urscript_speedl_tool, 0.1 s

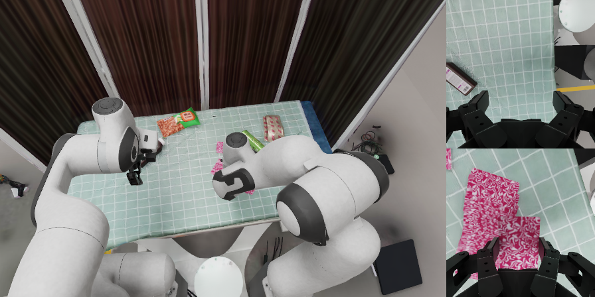R 58 1050 481, 2 100 0, -27 1 -96, 51. L -264 825 420, 0 100 -1, 6 -1 -100, 85. Camera 1126, 1 85 53, 100 -2 0

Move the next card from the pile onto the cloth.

speedl(in_tool([0.034, 0.085, 0.079, 0.00, 0.01, 0.11]), a=5) # right
rq_move(154) # right
speedl(in_tool([0.000, 0.000, 0.000, 0.00, 0.00, 0.00]), a=5) # left
rq_move(0) # left
